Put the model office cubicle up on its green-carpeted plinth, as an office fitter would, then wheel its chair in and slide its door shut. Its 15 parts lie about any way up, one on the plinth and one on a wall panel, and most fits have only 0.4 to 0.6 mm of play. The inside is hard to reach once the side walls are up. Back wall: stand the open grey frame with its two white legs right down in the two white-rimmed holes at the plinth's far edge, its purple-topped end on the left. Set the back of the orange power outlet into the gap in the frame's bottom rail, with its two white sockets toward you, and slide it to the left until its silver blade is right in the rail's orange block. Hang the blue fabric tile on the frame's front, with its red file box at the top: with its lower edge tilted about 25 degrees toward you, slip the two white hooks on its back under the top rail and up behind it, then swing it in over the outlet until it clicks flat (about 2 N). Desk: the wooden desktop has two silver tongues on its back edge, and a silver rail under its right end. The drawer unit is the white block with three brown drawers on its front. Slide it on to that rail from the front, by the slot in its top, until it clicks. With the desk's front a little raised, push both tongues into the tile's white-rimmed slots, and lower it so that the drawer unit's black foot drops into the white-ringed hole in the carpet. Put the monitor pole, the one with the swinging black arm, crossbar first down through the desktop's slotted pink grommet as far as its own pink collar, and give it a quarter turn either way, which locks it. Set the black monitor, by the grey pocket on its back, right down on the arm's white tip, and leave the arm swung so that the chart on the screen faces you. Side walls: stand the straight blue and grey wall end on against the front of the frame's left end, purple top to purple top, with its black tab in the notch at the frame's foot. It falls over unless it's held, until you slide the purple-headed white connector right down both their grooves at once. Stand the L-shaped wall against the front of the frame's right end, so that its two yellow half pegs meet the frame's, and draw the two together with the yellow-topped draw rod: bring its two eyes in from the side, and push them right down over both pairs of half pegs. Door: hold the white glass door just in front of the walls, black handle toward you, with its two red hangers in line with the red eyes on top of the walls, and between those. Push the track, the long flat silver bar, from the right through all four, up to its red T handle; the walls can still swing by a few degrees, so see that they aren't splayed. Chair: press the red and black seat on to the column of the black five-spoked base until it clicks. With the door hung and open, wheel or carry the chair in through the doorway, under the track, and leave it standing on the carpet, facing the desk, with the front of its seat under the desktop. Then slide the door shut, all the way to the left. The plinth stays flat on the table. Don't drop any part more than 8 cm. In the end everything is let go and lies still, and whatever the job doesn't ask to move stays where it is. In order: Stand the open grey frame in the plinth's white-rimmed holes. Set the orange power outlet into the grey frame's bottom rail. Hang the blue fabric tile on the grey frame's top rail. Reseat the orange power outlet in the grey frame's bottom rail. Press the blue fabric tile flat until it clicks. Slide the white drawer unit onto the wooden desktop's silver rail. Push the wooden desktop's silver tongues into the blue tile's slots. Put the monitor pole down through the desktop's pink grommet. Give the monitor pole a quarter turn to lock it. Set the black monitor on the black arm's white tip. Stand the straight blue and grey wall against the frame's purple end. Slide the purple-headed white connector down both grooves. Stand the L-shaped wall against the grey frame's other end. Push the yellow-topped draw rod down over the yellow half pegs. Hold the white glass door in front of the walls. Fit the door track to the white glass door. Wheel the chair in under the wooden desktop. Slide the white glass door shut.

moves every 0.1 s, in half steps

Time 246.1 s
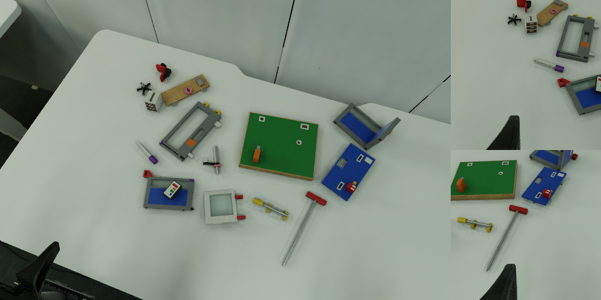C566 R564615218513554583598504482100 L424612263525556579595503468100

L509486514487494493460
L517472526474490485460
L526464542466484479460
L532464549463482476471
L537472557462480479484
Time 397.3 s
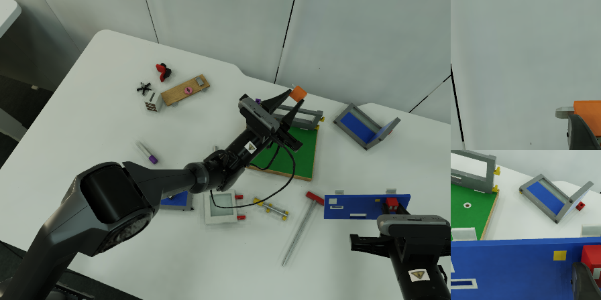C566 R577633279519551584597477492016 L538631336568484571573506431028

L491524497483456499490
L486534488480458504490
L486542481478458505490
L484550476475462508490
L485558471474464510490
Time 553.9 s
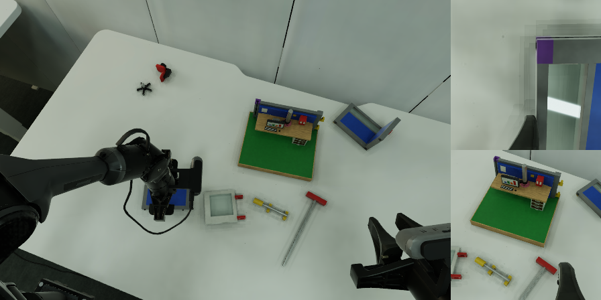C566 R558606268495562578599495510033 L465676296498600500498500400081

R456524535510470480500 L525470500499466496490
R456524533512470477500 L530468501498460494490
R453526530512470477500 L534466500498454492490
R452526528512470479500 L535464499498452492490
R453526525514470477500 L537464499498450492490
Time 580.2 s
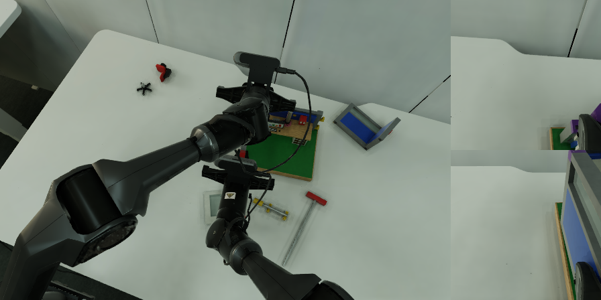C566 R511665320519537591598504478012 L520639348516567572597501477015

R512516517501502491490 L508478506505502496490
R513510515502502493490 L506482505
R517510514 L503488503
R517512515 L503492501
R517512515 L500496500
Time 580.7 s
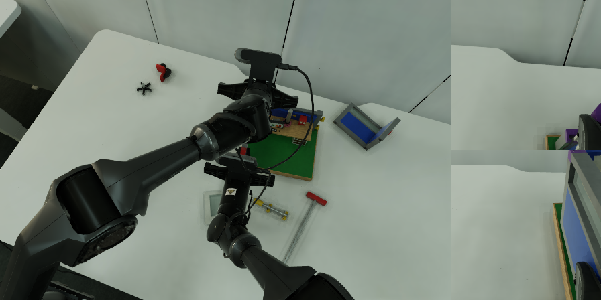C566 R512667323520536591597502477012 L521637348518566573597500477015

R515510514
R512510513
R510510512
R506510506
R503508503
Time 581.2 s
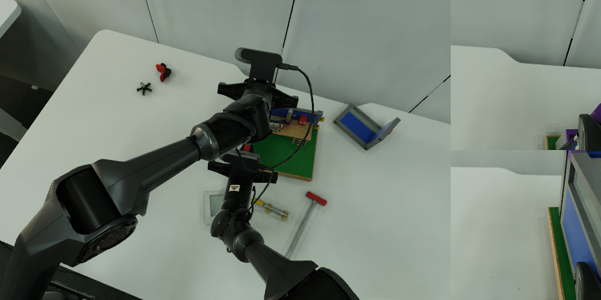C566 R515668326521535591597502477012 L521637348518566573597500477015

R503508501
R503506501
R502506499
R502506499
R500506500
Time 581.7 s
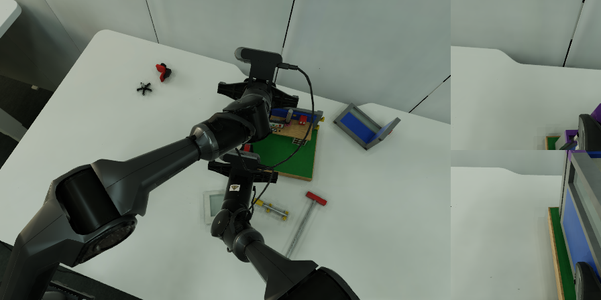C566 R514668326521535591597501477012 L521636348518566573597500477015

R500506500
R502504499
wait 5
R503500501
R506502505502502499490
R505500509
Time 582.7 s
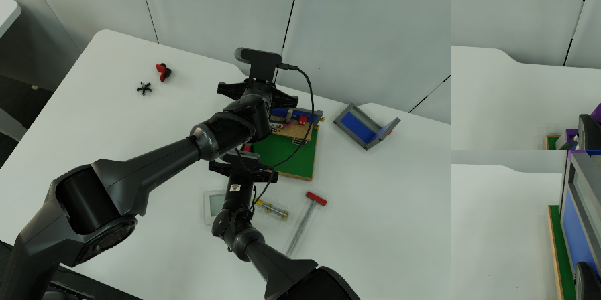C566 R515669326521535591597501477012 L521637348518566573597500477015

R504500511
R504500513
R504498513
R504498513
R502500514
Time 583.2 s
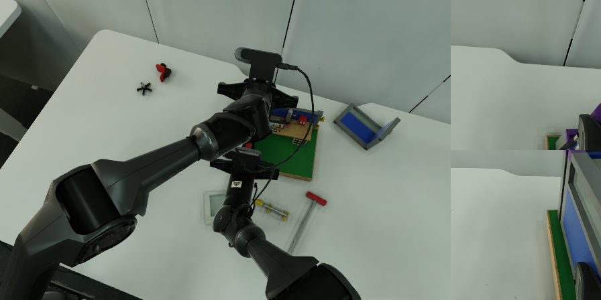C566 R516669328522535591597501476012 L521637348518566573597500477015

R501500510
R500500506
hold
hold
hold
hold
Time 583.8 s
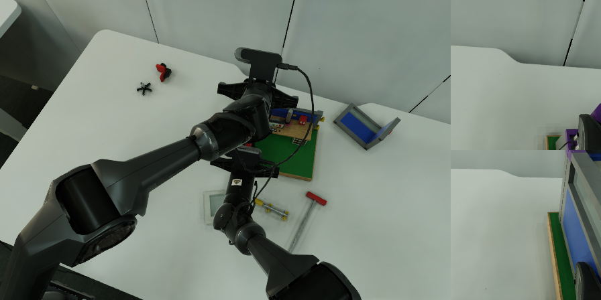C566 R516669329522535591597501477012 L521637348518566573597500477015

hold
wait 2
R503500501 L500502500502498499490
R505500503 L502502499506496500490
R504500501 L500502500508494499490
L502502499510494499490
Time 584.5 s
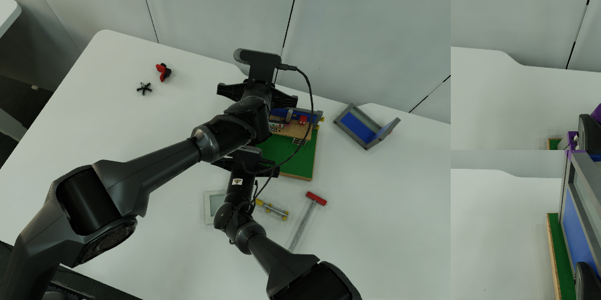C566 R516669329522535591597501477012 L521637349516564575598500479015

L503508497508496499490
L503510497
L506512498
L506514498
L504516499
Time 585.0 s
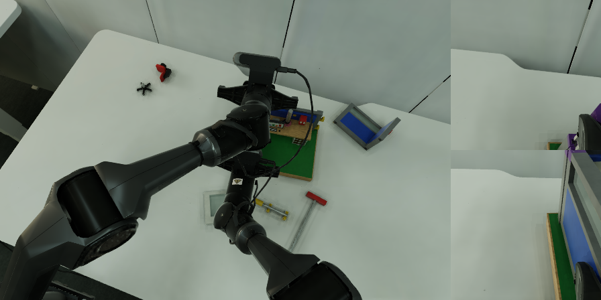C566 R516669329522535591597501477012 L521637349516561577598499480015

L503520497
L503518497
L503516497
L503514497
L503516497
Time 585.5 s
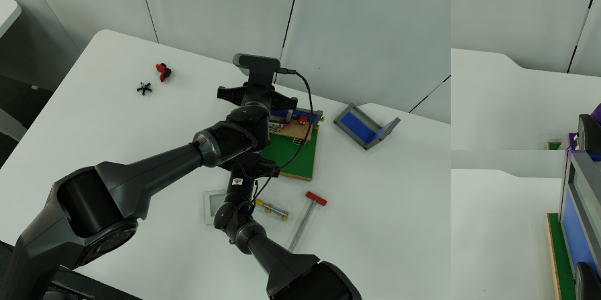C566 R516669329522535591597501477012 L521638349516561577598499480015

L504514499
L504512499
L504508499
hold
hold
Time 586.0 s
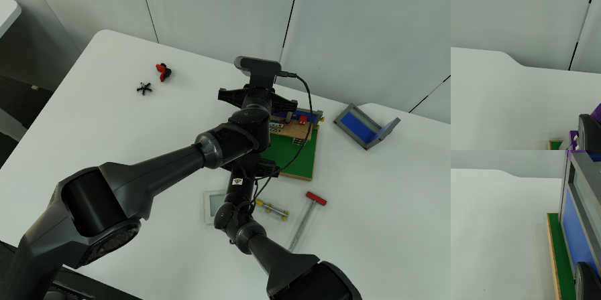C566 R516669329522535591597501477012 L521640348515561577598501480015

hold
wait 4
L497504499
L496510501
L496514501
L496518501
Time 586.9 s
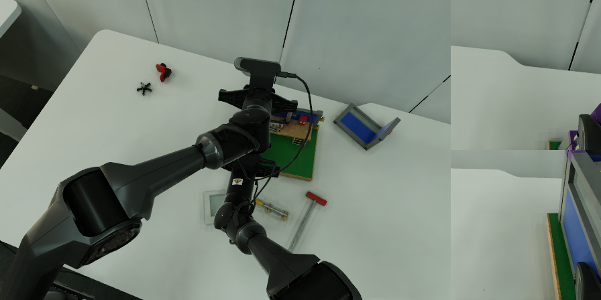C566 R516669329522535591597501477012 L521640349515561578598500481015

L496522501
L496524501
L496528501
L498528501
L496528501
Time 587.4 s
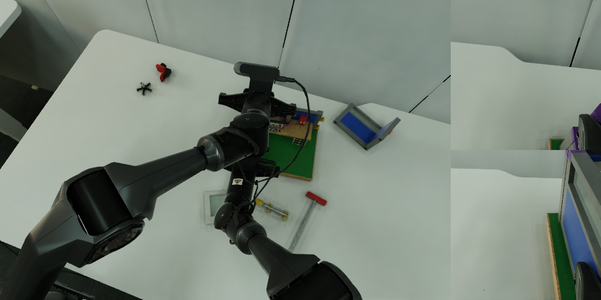C566 R516669329522535591597501477012 L521644349515561578598500481015

L496526501
L496526501
L496528501
L496532501
L496538501
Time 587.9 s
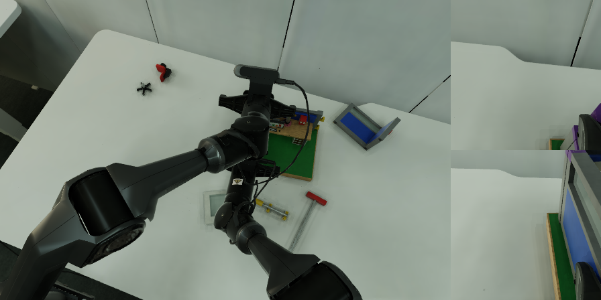C566 R516669329522535591597501477012 L521644348515560579598500481015

L496542501
L496548501494502502490
L498554501494502502490
L498558501494504502490
L498564501494504502490
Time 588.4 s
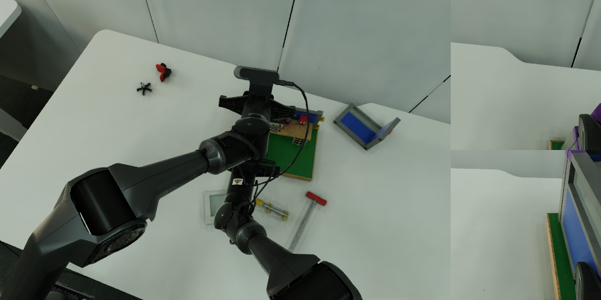C566 R516669329522535591597501477012 L521647349515560579598500481015

L497566499492504502490
L496548499
L495526497
L496522499
L496522499
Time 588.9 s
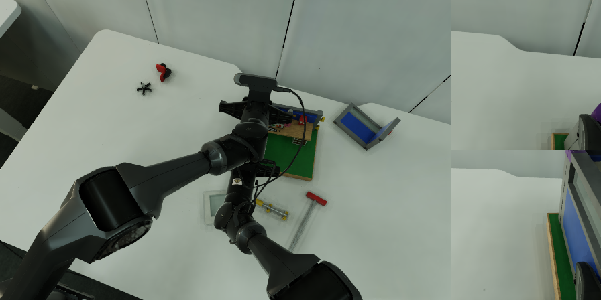C566 R516669329521535591597501477012 L521652349515561578598500480015

L495520497
L495520497
L495520497
L496518499
L496516499
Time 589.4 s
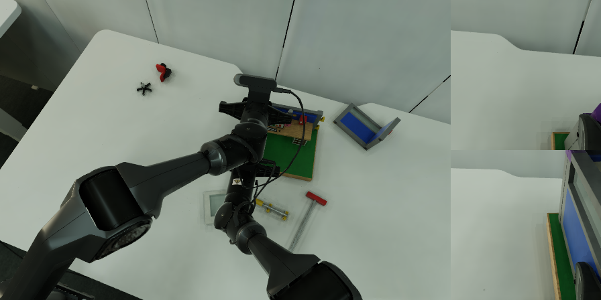C566 R516669329521535591597501477012 L521652349516561578598500479015

L496514499
L496512499
L497510499
L497510499
L497510499
L497508499
L499508498
L497508499
L497506499
L497506499
L499506498
L497506499
L497504499
L497504499
R503500501500500500514 L497504499
R503500501500500500511 L498504501
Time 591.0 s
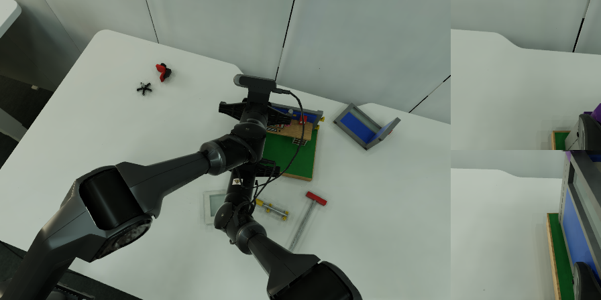C566 R516669329522535591597501477018 L521654349517561577598500479015

R500500500500500500507
R500500500
hold
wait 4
R500500500500500500512 L501486502502500499514
R500500500500500500512 L503476503502500499511
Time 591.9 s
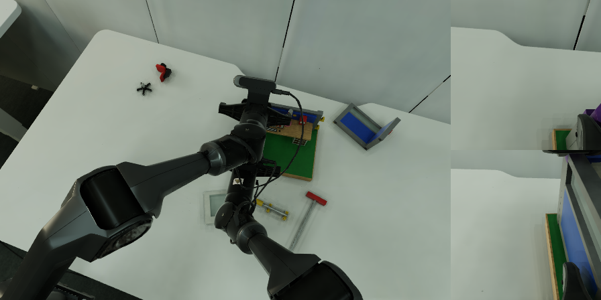C566 R517669330522535591597501477030 L521655348516562577598501479021

R495502485500500500506 L501468491502500499508
R491504471 L501444483
R490506461501498502500 L500434473
R480504456 L504420472507500496500
R477502455 L507400475510500491500
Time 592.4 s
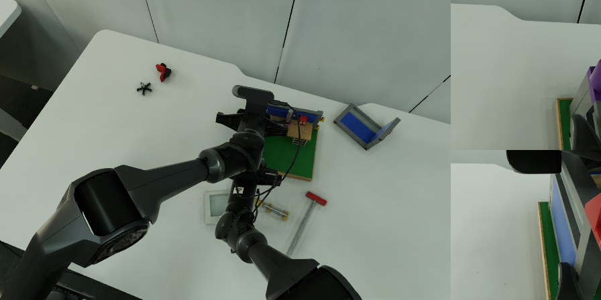C566 R517670324522535591597501476033 L519657342515566574597503478025

R477498455 L505396477512498490500
R482494455 L501398477512498490500
R484492455500500500500 L499402477512498492500
R493486450498504501500 L492400482510498493500
R500482448499506503500 L486396488508498493500
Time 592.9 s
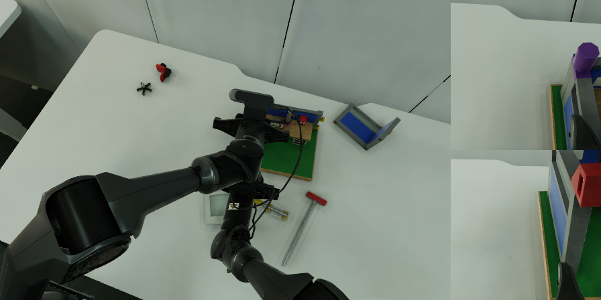C566 R515668315522535591597501476033 L518650335515566573598501478025

R522478443497512503500 L472390496506496492500
R539476439495516506500 L460390500502494493500
R542478447495516504500 L461398504502496493500
R555488470495518506500 L451396503500496494500
R566496490495518504500 L441394500498496492500
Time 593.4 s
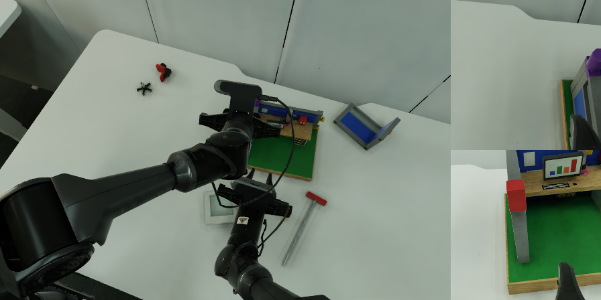C566 R523663306530537588594503466033 L510641333515570570598499480025

R578502502495520506500 L436386495497496490500
R564504505495516504500 L453400498499496492500
R563510507494516506500 L453404492499498492500
R566514510494516506500 L447404485499500490500
R576516514492516507500 L436398478496502489500
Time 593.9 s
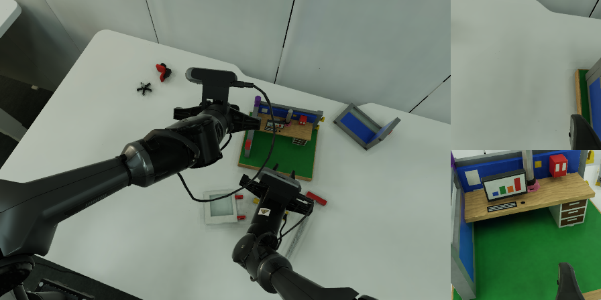C566 R537663308540540583589505455033 L499631329516575564598495482025

R557514509493512504500 L454408487501500489500
R557512509494512506500 L455408483501502489500
R564512509495512506500 L450408474500504487500
R574512510494516506500 L442402464498506486500
R557510507495512506500 L457412476502504487500
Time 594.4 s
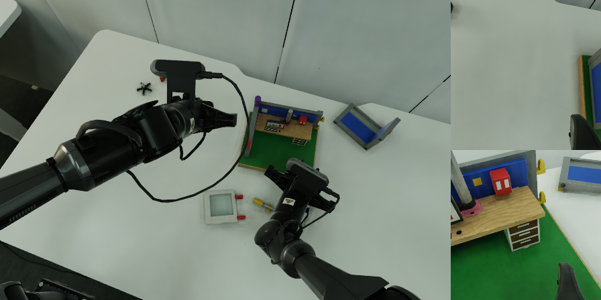C566 R552664310548543577583507445033 L488622323521579558598488482025

R555510508495510506500 L457416472504506486500
R561510508495512506500 L454416462503508484500
R571512511496514508500 L448408454502510480500
R554508510497510505500 L464416467505508482500
R550510520497508505500 L467418462507508481500
